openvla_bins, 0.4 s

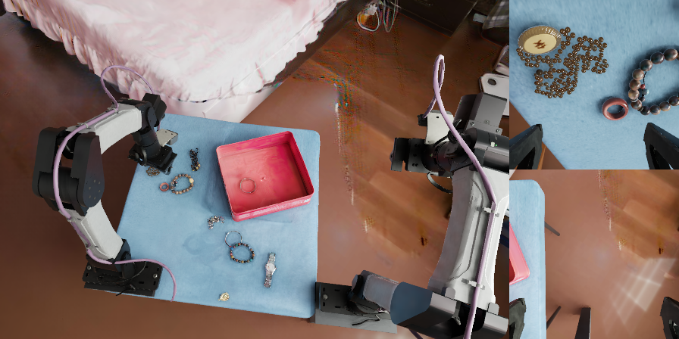R 356 -23 695, 5 -1 100, 99 12 -5, 90. L -293 -7 941, -5 53 85, 92 35 -17, 69. Camera 908, 2 -46 -89

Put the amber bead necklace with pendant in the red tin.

128 128 128 128 128 128 255 112 134 145 128 129 128 195
